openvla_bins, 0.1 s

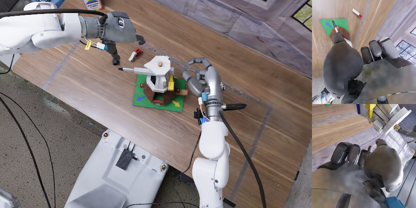R 106 -128 676, -66 -49 57, -71 65 -26, 22, tips -35 -151 236, -34 -181 237, -13 -152 139, 9 -147 136, 26 -157 126. L -101 -193 689, -4 6 100, 81 -58 6, 78, tips -45 115 242, -46 208 241, -12 143 142, 9 141 144, 23 151 131. Camera 956, 0 -23 -97

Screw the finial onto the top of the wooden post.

128 128 128 128 128 128 56 128 128 128 128 128 128 128 128 128 128 128 128 128 128 128 119 126 137 133 126 134 191 128 129 128 128 127 128 128 128 128 128 128 128 128 128 128
